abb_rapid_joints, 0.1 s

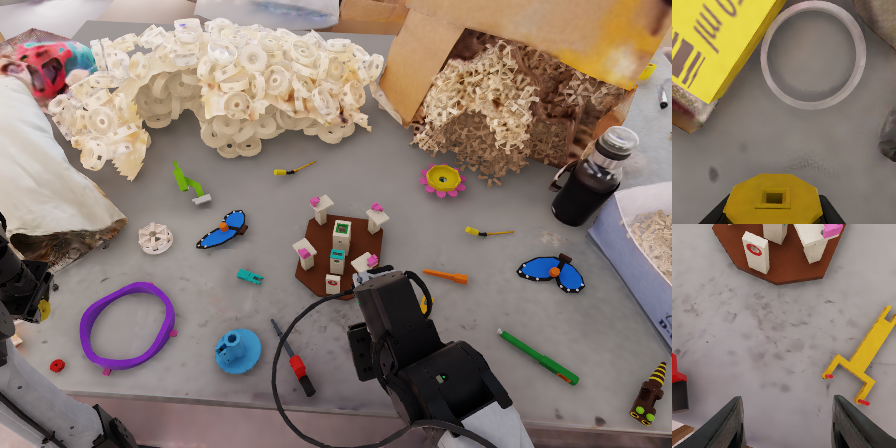R joints 33 49 45 -52 8 7, 207 -126 170, 55 18 -81, 38 -92 5, 44. L joints 46 105 70 -50 -7 -51, 227 493 49, -3 15 -99, 99 12 -1, 37. Camera -48 -95 761, 60 7 -80, 12 -99 0
T_ROB_R: MoveAbsJ [33.1,48.6,45.1,-52.0,8.5,7.3], vmax, fine, tool0;
T_ROB_R: g_MoveTo 44.4;
T_ROB_L: MoveAbsJ [45.7,105.1,70.4,-50.2,-6.9,-50.7], vmax, fine, tool0;
T_ROB_L: g_MoveTo 37.3;

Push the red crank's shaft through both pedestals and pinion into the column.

T_ROB_R: MoveAbsJ [50.7,46.5,31.7,-32.4,17.2,17.9], vmax, fine, tool0;
T_ROB_R: g_MoveTo 43.9;
T_ROB_L: MoveAbsJ [45.9,104.8,71.0,-50.7,-6.8,-50.5], vmax, fine, tool0;
T_ROB_L: g_MoveTo 26.5;
